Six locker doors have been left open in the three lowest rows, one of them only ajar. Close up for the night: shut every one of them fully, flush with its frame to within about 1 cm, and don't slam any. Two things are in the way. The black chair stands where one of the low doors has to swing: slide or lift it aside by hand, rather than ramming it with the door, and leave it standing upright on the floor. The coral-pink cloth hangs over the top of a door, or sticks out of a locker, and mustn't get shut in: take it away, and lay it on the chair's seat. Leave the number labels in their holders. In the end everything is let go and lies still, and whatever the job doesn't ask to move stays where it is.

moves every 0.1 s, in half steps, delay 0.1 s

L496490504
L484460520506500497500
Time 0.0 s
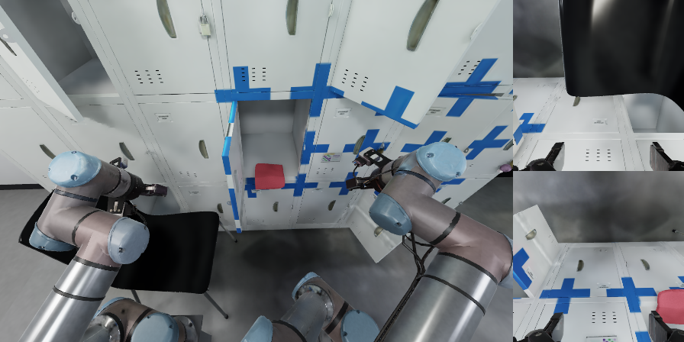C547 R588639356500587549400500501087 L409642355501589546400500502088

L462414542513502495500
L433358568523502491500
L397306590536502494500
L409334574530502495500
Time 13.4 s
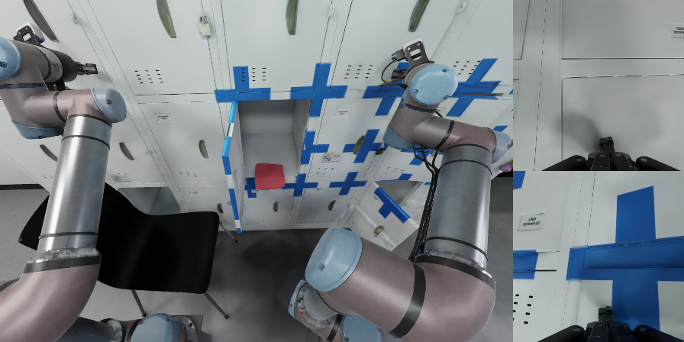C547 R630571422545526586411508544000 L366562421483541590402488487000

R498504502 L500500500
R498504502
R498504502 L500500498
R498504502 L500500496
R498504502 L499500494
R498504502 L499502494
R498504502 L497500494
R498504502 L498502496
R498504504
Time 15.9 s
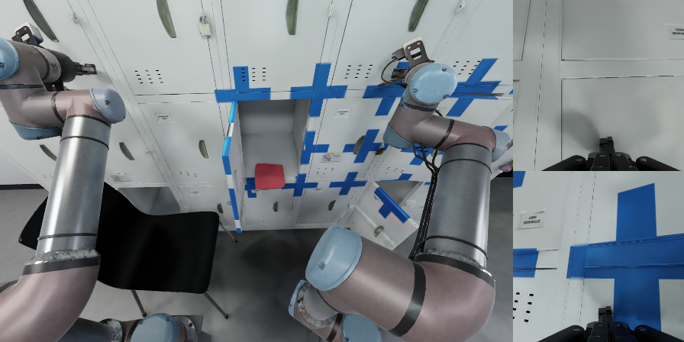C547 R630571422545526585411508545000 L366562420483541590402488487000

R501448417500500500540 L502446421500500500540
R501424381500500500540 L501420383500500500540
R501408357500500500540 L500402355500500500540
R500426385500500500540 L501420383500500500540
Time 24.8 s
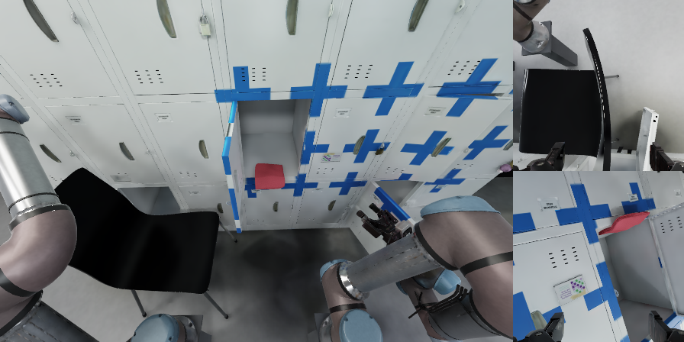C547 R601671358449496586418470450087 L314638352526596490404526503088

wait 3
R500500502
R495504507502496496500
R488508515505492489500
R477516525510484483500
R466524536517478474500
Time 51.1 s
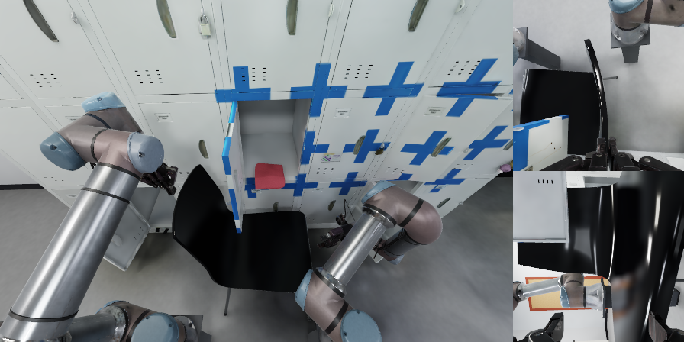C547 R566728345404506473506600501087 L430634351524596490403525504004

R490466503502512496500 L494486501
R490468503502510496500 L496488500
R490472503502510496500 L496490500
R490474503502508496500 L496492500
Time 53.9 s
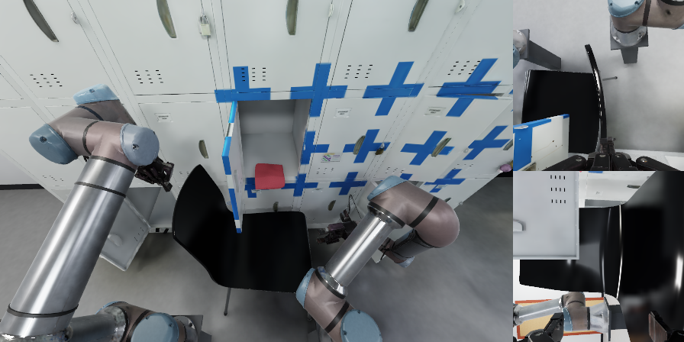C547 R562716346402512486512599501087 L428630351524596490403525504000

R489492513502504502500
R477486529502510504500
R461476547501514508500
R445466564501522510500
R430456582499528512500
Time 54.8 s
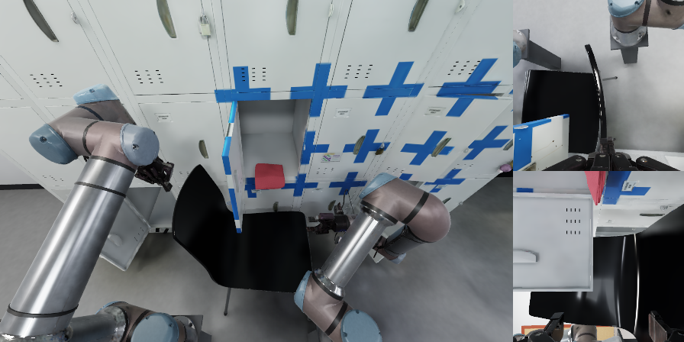C547 R550709360400505503505600500087 L428630351524596490403525504000

R402444637493552513500
R404448639491554511500
R410456638489556509500
R416466634489558507500
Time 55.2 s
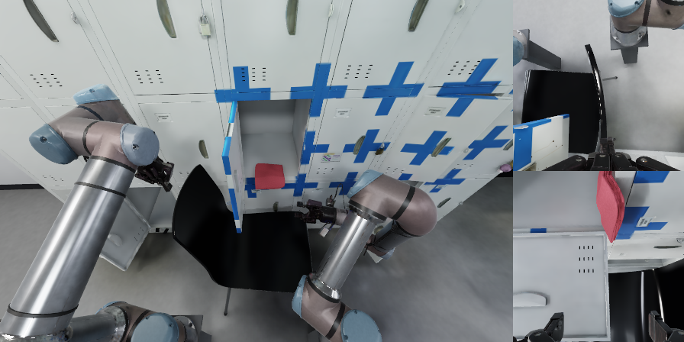C547 R538702377403500524499600497087 L428630351524596490403525504000

R423476625486560503500
R432490616484560500500
R443502605481560496500
R452512592481558494500
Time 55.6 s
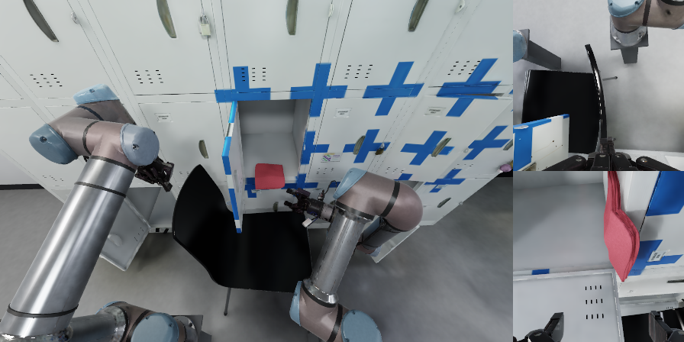C547 R529698392412499547495600492087 L428630351524596490403525504000

R462520579481556492500
R469526564483552490500
R477530551483548488500
R484534538482544486500
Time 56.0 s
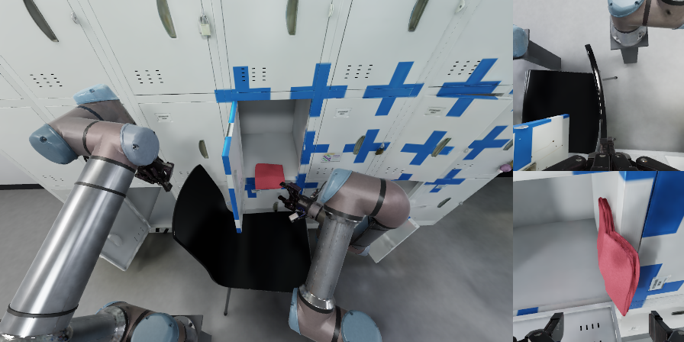C547 R523701404427507568496599485087 L428630351524596490403525504000

R491534527484540486500
R494534519484534486500
R497530510487528487500
R499526506491522489500
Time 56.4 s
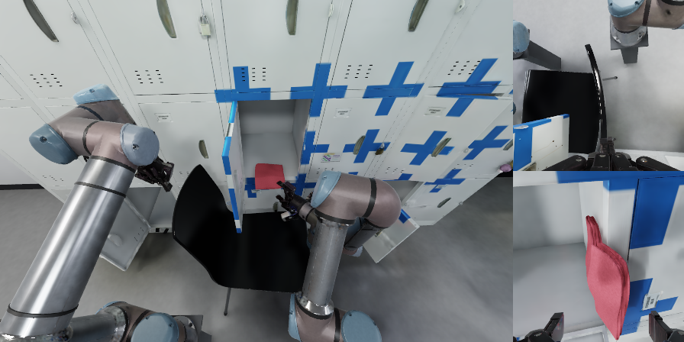C547 R522705407440516578498598479087 L428630351524596490403525504000

R500518502493516493500
R500512500495510494500
R500508500498506496500
R498504500
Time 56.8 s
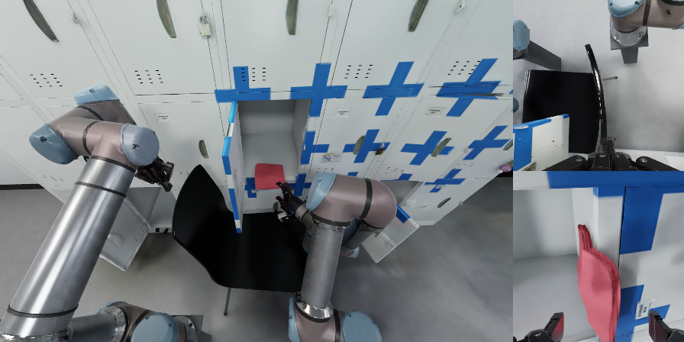C547 R523707407446520582500597476087 L428630351524596490403525504000

hold
hold
hold
hold
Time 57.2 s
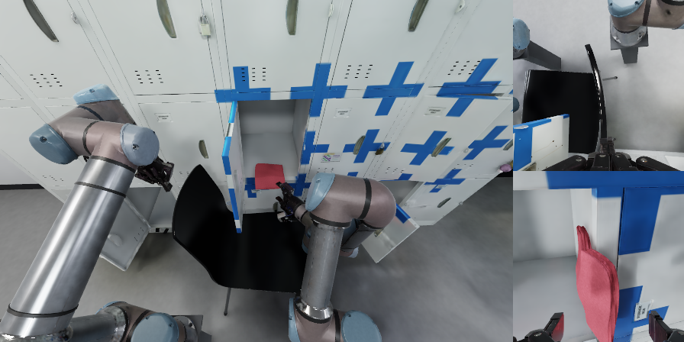C547 R522707407447521582500597476087 L428630351524596490403525504000

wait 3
R495500509
R488500519
R481498528
R480500534
R478502535
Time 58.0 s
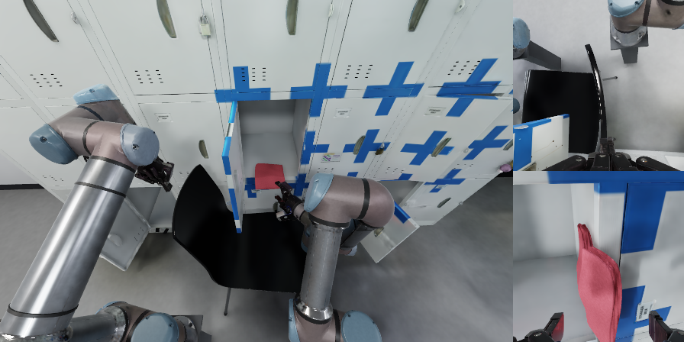C547 R521707410446521582501597476087 L428630351524596490403525504000

R481502528
R483502526
R484502524
R484502524
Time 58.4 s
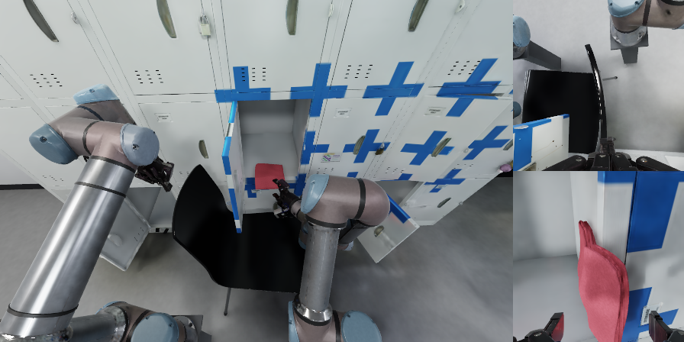C547 R518706413446521582501597476087 L428630351524596490403525504000

R486502524
R486502522
R488502519
R490502519
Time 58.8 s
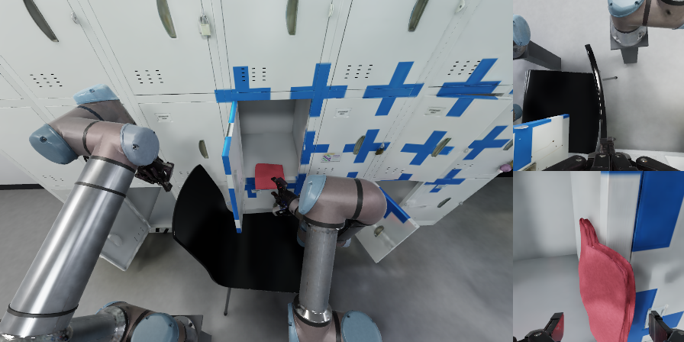C547 R516706416446521582501597476087 L428630351524596490403525504000

R490502517
R492502515
R491502513
R493502513
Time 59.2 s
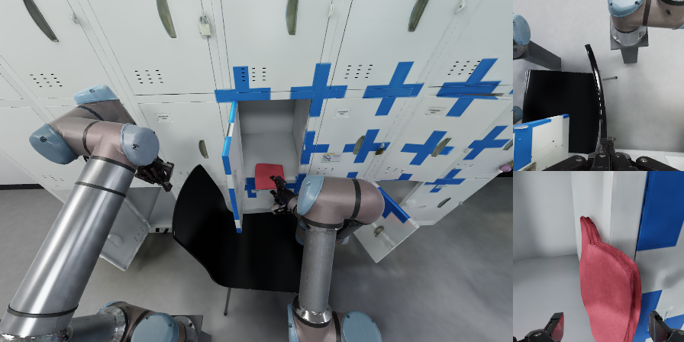C547 R515706417446521582501597476087 L428630351524596490403525504000

R493502511
R495502511
R497498506498500502460
R498494504498500502460
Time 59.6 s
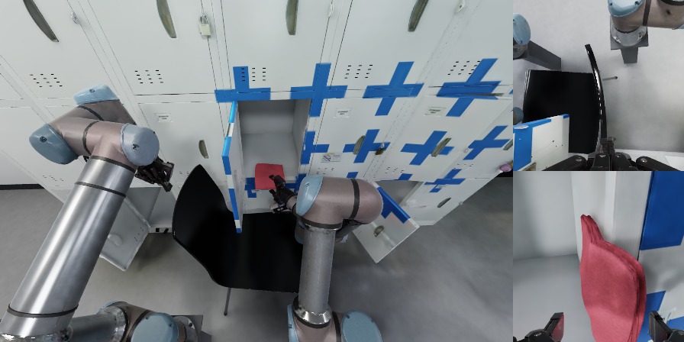C547 R515706419446521582501597476087 L428630351524596490403525504000

R498488502498500502460
R500484502
R500484502500500500460
R500488502500500500460
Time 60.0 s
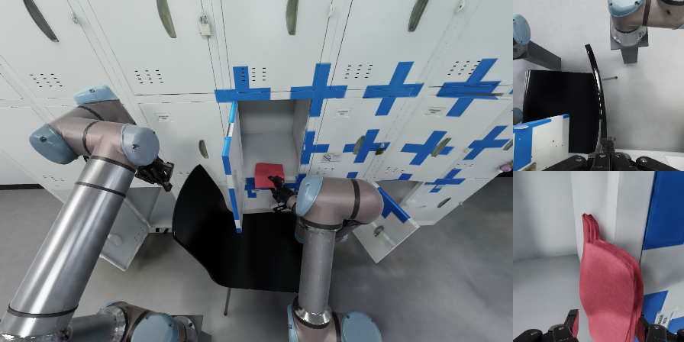C547 R514705419446521582500597475053 L428630351524596490403525504000

R500494500500500500460
R500496500500500500460
R500498500500500500461
R500500500500500500475
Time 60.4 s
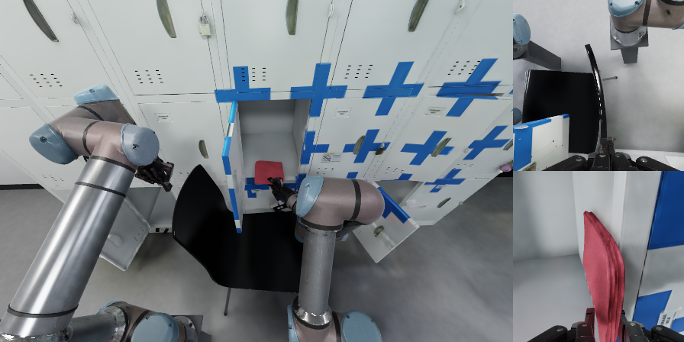C547 R514704419446521582500597475013 L428630351524596490403525504000

R500500500500500500487
R500502500500500500487
R500502500500500500487
R500490478490500499490
R499476456480500500490
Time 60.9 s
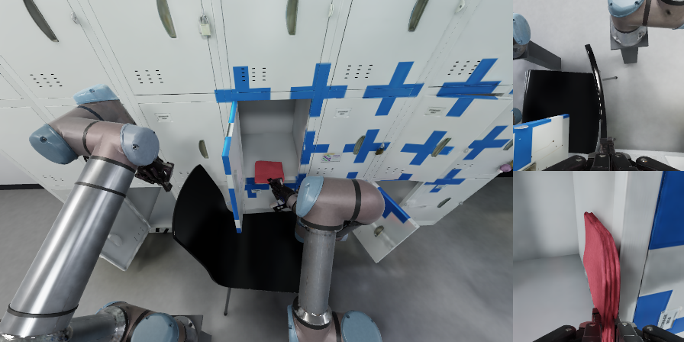C547 R514704419446521582500597475012 L428630351524596490403525504000

R500458424464500500490
R501442397452500499490
R503430377444500500490
R503424363438500501490
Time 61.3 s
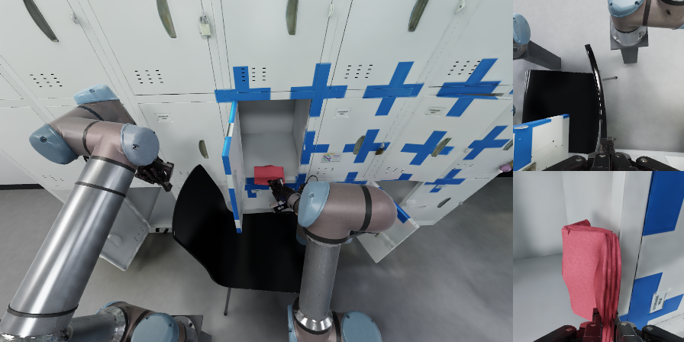C547 R514699412446531578500593463012 L428630351524596490403525504000

R502422355434500501490
R502422351432500499490
R501442383448500500490
R501460417464500500490
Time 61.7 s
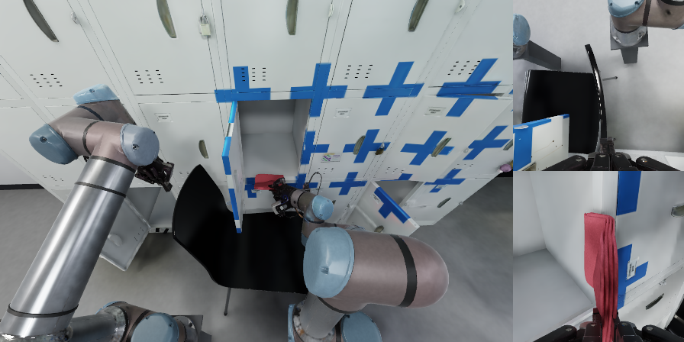C547 R514690396446551567500580440012 L428630351524596490403525504000

R503478449480500500490
R501488474490502499490
R503494488
R502498496
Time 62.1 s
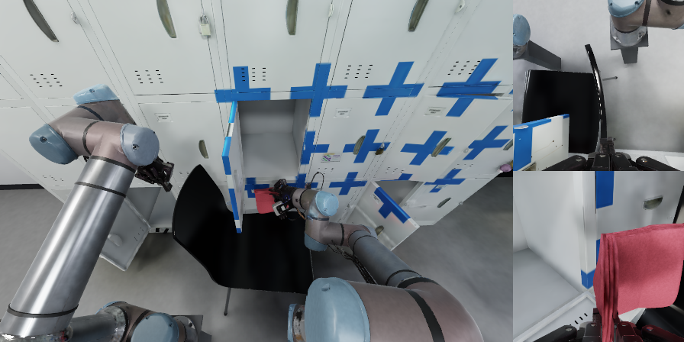C547 R514686388446558561500572431012 L428630351524596490403525504000

hold
hold
hold
hold
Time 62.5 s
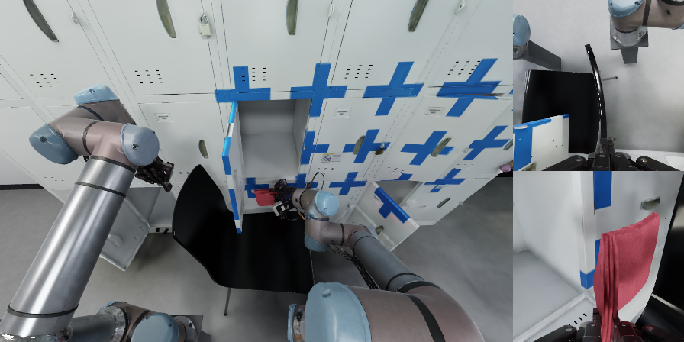C547 R514686387447559561500572430012 L428630351524596490403525504000

hold
hold
hold
hold
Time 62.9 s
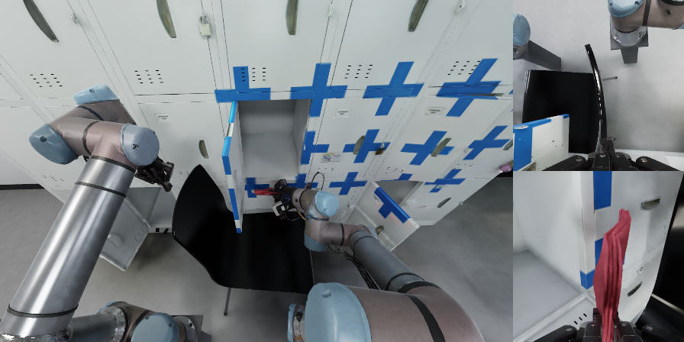C547 R514686387447559561500572430012 L428630351524596490403525504000

hold
hold
hold
hold
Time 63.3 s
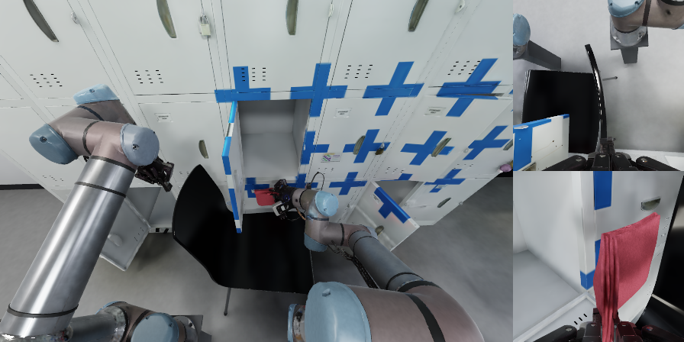C547 R514686387447559561500572430012 L428630351524596490403525504000

hold
hold
hold
hold
